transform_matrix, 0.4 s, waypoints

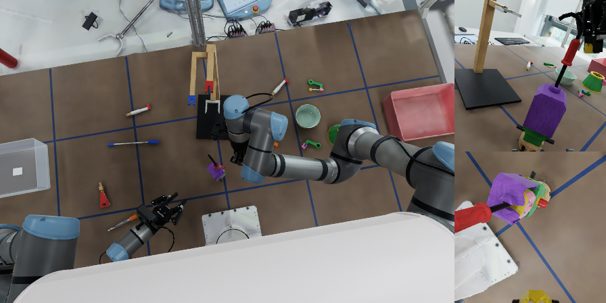R 307 -92 276, -40 -5 -92, 74 -61 -29, 34. L 206 187 202, 53 -75 -40, -70 -65 30, 48. Camera 155 -8 1347, 18 -3 -98, -18 -98 -1
right matrix: 0.542 0.742 -0.395 0.307 0.794 -0.606 -0.048 -0.092 -0.275 -0.288 -0.917 0.276; gripper: 0.034
left matrix: 0.489 -0.696 0.526 0.206 -0.119 -0.651 -0.750 0.187 0.864 0.304 -0.401 0.202; gripper: 0.048

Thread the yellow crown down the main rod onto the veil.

right matrix: 0.617 0.624 -0.479 0.305 0.701 -0.713 -0.026 0.031 -0.358 -0.320 -0.878 0.384; gripper: 0.000
left matrix: 0.510 -0.638 0.577 0.229 0.019 -0.663 -0.749 0.180 0.860 0.393 -0.326 0.202
